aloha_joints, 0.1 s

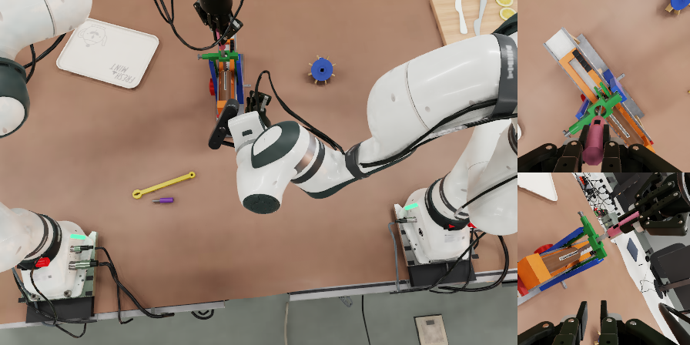R joints 70 5 12 -133 -77 112 72, 279 -45 260, 90 -1 -44, 38 -47 79, 19. L joints -43 24 -7 -85 4 107 -9, 445 22 291, -1 3 -100, -67 -74 -1, 19. Camera -210 -24 1088, 33 -2 -94, -9 -100 -1
[-0.759, 0.421, -0.124, -1.481, 0.072, 1.866, -0.165, 0.21, 1.227, 0.084, 0.213, -2.327, -1.347, 1.952, 1.253, 0.21]

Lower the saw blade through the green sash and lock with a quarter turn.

[-0.759, 0.430, -0.123, -1.476, 0.072, 1.870, -0.168, 0.00, 1.227, 0.084, 0.213, -2.327, -1.347, 1.952, 1.253, 0.20]
